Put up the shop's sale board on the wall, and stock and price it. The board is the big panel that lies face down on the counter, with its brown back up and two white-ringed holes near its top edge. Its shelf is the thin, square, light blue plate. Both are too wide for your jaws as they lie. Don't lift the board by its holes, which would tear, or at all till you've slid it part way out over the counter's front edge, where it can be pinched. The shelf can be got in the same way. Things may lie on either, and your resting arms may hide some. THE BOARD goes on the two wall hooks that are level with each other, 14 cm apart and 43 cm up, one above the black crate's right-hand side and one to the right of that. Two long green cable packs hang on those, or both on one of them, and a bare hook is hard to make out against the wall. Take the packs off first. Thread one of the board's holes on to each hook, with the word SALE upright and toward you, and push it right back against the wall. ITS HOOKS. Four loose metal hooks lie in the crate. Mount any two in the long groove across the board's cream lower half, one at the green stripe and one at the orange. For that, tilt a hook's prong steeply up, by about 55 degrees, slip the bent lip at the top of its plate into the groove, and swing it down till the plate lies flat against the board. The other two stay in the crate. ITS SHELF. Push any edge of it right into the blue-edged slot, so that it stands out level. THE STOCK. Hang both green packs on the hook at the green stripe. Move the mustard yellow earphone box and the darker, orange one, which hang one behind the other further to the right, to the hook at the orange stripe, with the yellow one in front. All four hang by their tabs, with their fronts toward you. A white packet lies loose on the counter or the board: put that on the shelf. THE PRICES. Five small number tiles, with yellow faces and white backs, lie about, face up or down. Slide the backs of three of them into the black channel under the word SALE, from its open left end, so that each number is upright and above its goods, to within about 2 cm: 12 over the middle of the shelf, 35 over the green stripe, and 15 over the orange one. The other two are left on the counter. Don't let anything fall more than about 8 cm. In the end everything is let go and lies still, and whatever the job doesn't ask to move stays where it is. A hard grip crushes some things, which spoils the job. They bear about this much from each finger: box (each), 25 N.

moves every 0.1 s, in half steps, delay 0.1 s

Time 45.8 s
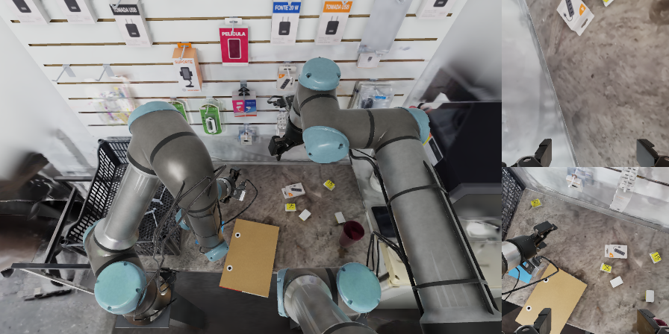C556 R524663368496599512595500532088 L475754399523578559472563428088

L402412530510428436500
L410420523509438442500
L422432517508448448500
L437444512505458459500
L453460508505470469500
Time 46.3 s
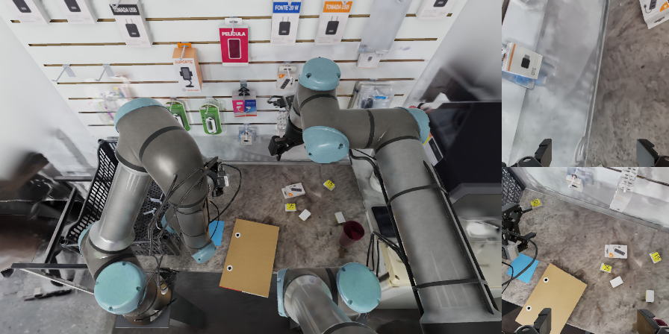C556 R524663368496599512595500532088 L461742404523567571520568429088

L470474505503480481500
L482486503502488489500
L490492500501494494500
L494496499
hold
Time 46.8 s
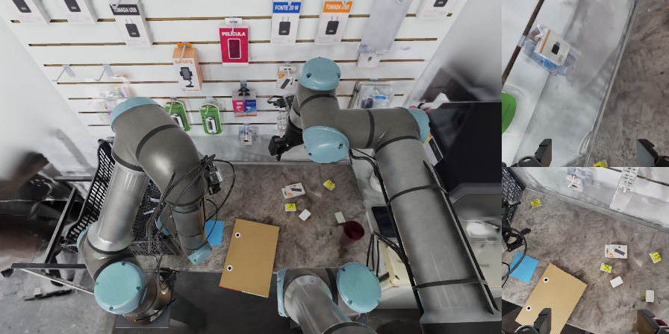C556 R524663368496599512595500532088 L457738405522563574534566433088

hold
hold
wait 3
L497496507501496496500
L486482525504486485500
L469458548509470466500
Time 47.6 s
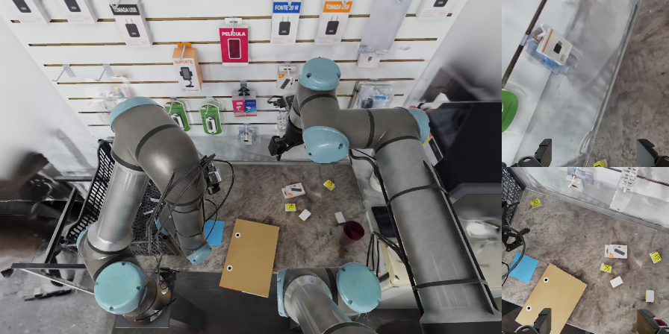C556 R524663368496599512595500532088 L456737405522563575536566434088

L445432576516452447500
L416406597522438425500
L388384611530426408500
L362370614536422397500
L343362607539422390500
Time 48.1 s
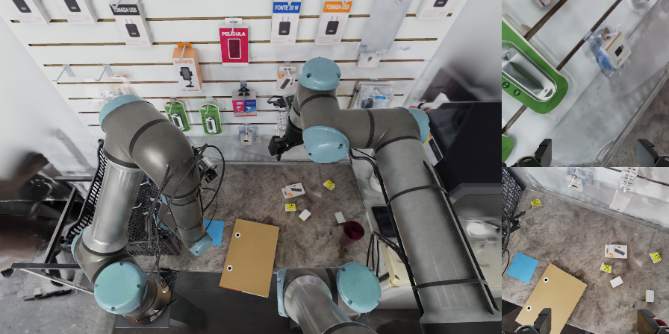C556 R524663368496599512595500532088 L447727416519550585568555452088

L333364592543426392500
L336374575542434398500
L353392554539446413500
L384420537530460434500
L423448523521474456500
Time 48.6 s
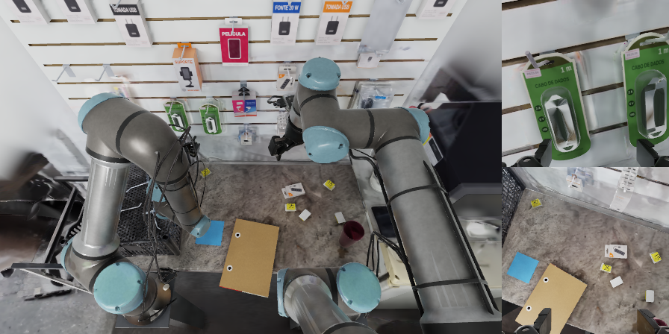C556 R524663368496599512595500532088 L424707429505524597599514491088

L453470512512486476500
L477484506506492487500
L488494504503496495500
L494498503
hold
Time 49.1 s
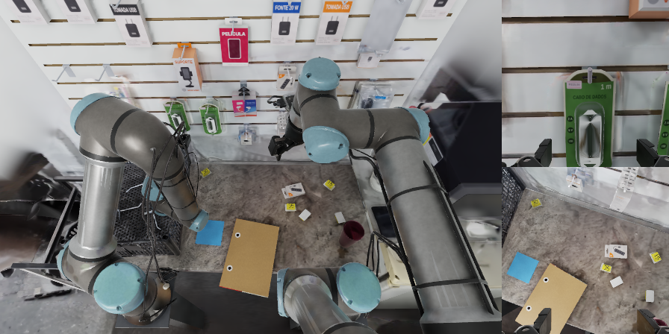C556 R524663368496599512595500532088 L416702431499517599600500500088

hold
hold
hold
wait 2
L502502510500500500475
L500502522500500500475
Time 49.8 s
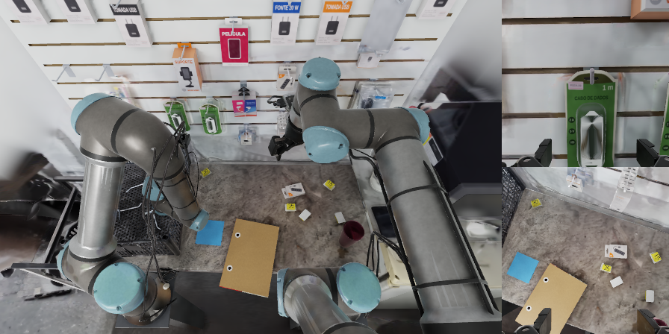C556 R524663368496599512595500532088 L416702431499516599600500501088

L500504526500500500475
L500504535
L500506536500498500489
L500506536
L500506536
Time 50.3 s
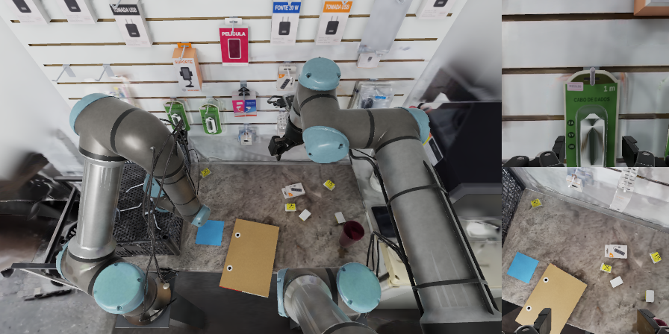C556 R524663368496599512595500532088 L416703435499516599600500501063

L500504535498498502500
L499504533
L499504531
L499502529
L498502525
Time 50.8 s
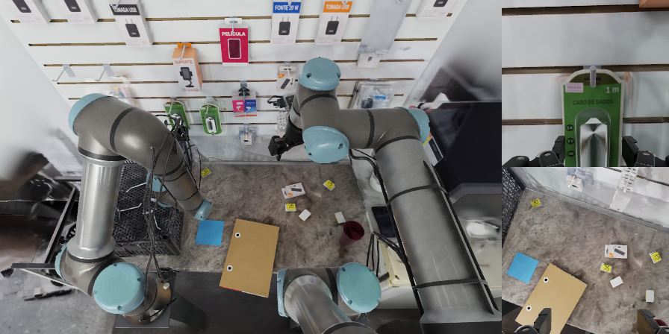C556 R524663368496599512595500532088 L416703441497517599600501502063

L500502522
L499502520
L501502518
L501502518
L500500514
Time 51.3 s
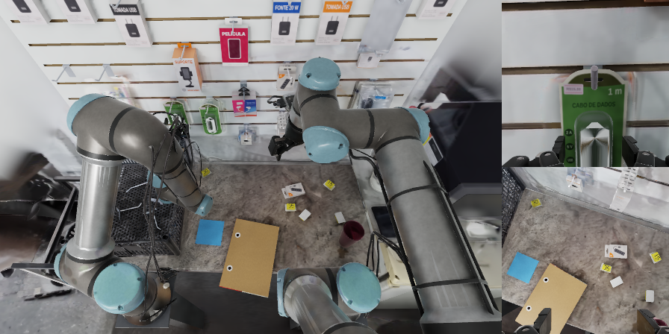C556 R524663368496599512595500532088 L416704444497517599600502503063

L500500514
L500500512
L500500512
L500500510
L500500510
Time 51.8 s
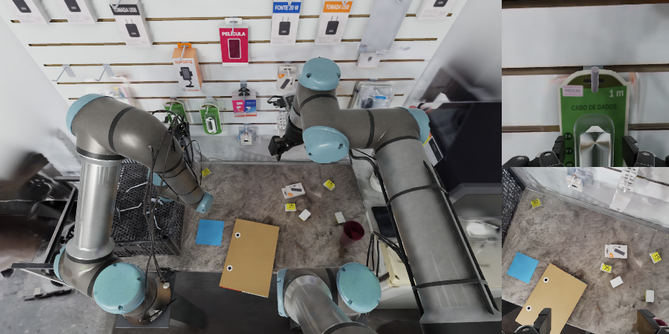C556 R524663368496599512595500532088 L416704446497517599600502503063

L499500508
L499500508
L499500508
L501500508
L501500508
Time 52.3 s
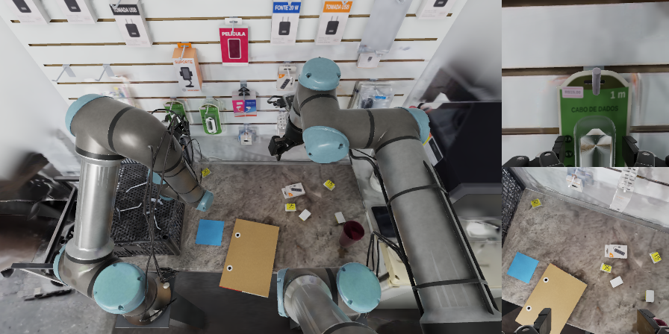C556 R524663368496599512595500532088 L415703447497517599600502503063

L501500508
L499500508
L499500508
L499500508
L501500506500498500460
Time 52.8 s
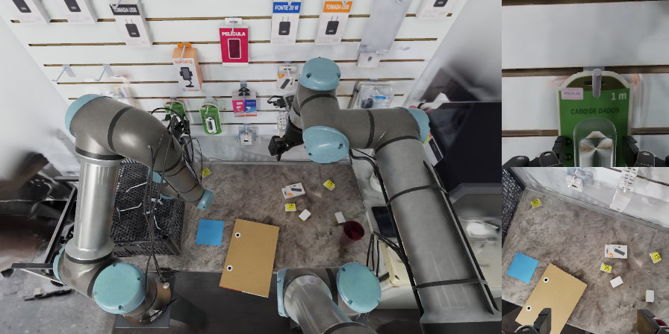C556 R524663368496599512595500532088 L415703448497517599600502503063

L501500504500498500460
L500500502500498500460
hold
L502500500500500500460
L502500500500500500460
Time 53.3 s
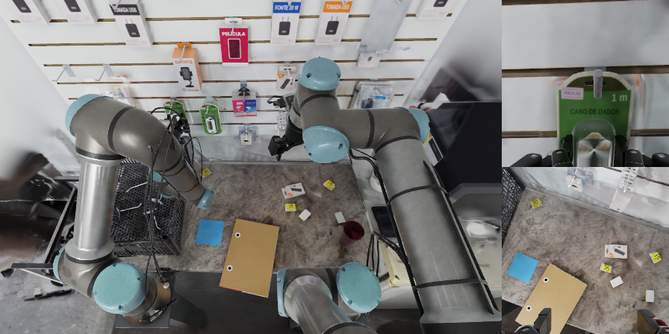C556 R524663368496599512595500532088 L415703449496517599600502503046

L502500500500500500460
L502500500500500500460
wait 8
L498498498
L498494498
L500494486499502496490
L502494473501504492490
L503494469500504490490
L502492463500504490490
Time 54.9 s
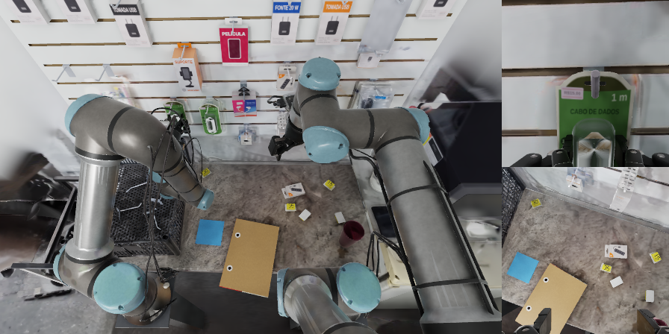C556 R524663368496599512595500532088 L416703448497517598600501503046

L501492459501502492490
L502492461
L501494457491500497490
L501494455482500499490
L501494455475500498490
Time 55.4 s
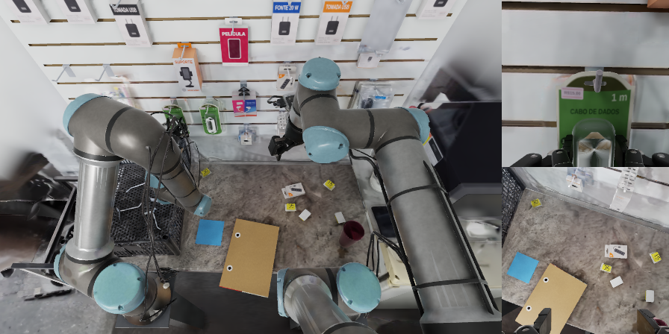C556 R524663368496599512595500532088 L416703442499518598600497501046

L501494453469500499490
L498494452465500500490
L498494452465500500490
L498494452464500500490
L500492449462500500490
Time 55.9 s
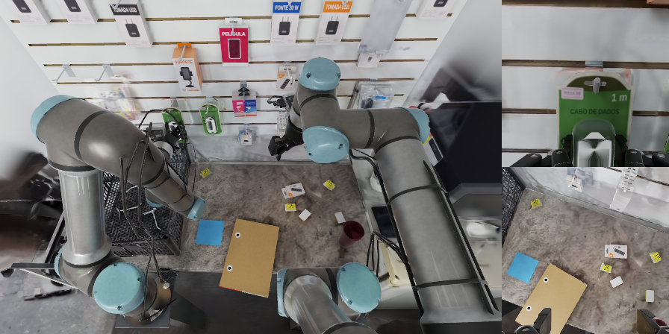C556 R524663368496599512595500532088 L416702435499534594600497502046

L500492451464500500490
L499492454464500500490
L499492456465500500490
L500488460467500499490
L498484462469500499490
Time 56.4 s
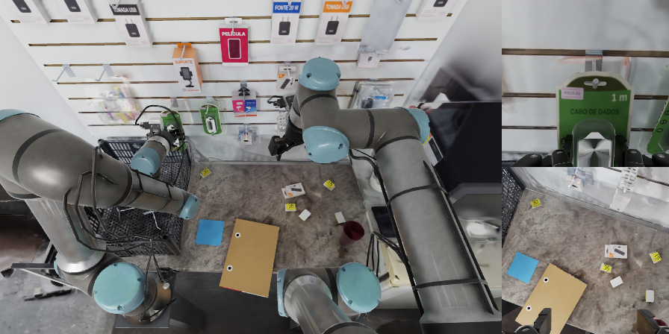C556 R524663368496599512595500532088 L416701428499553585600498502046

L498478464469498499490
L498474464469498499490
L498470464473498498490
L498466464476500500490
L497472470484500499490
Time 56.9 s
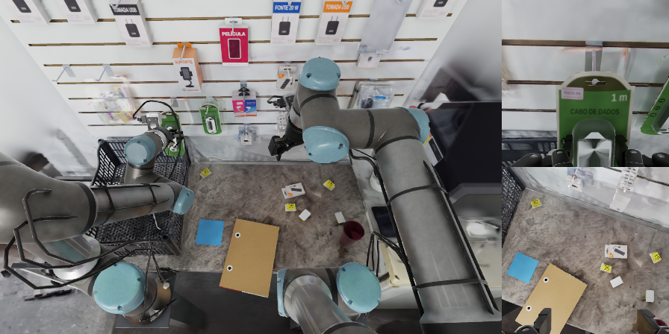C556 R524663368496599512595500532088 L416699423499564577600498503046

L498474474490500500490
L496476478
L499476480
L499474480
L500476478
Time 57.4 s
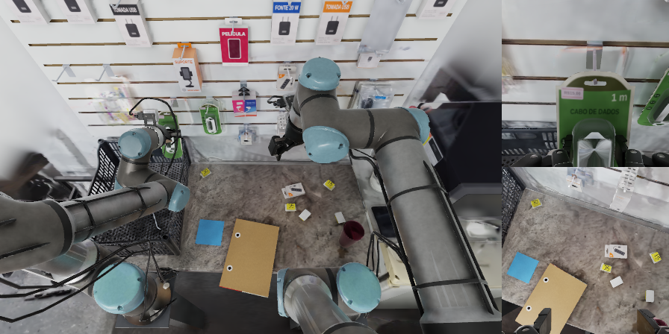C556 R524663368496599512595500532088 L416695419500569573600498503046

L498476478
L498476478
L498476478
L499482482
L500486488
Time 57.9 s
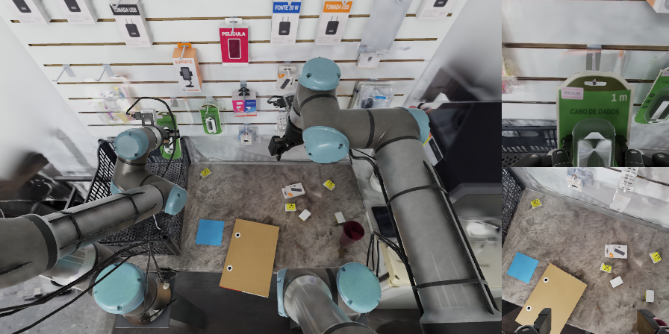C556 R524663368496599512595500532088 L416692416500569573600498503046

L499492492
L499496496
hold
hold
hold
